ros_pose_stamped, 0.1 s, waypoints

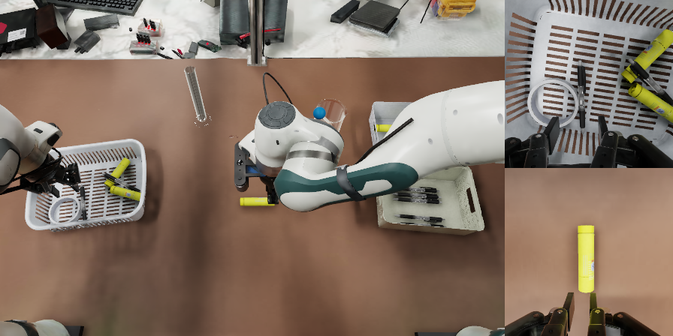R 396 -34 82, 0 -1 -100, 100 1 0, 20. L 385 524 114, 0 0 -100, 34 -94 0, 47. Camera 8 -1 937, 48 2 -88, 2 -100 -2
right_pose: {position: {x: 0.3962, y: -0.0345, z: 0.0823}, orientation: {x: 0.702, y: 0.712, z: -0.004, w: 0.002}}
right_gripper: {position: 0.0200}
left_pose: {position: {x: 0.3852, y: 0.5235, z: 0.1142}, orientation: {x: 0.985, y: 0.172, z: 0.001, w: 0.001}}
left_gripper: {position: 0.0473}

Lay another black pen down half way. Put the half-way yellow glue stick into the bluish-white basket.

right_pose: {position: {x: 0.3960, y: -0.0245, z: 0.0773}, orientation: {x: 0.702, y: 0.712, z: -0.003, w: 0.000}}
right_gripper: {position: 0.0405}
left_pose: {position: {x: 0.3951, y: 0.5287, z: 0.1042}, orientation: {x: 0.986, y: 0.168, z: -0.001, w: -0.002}}
left_gripper: {position: 0.0237}
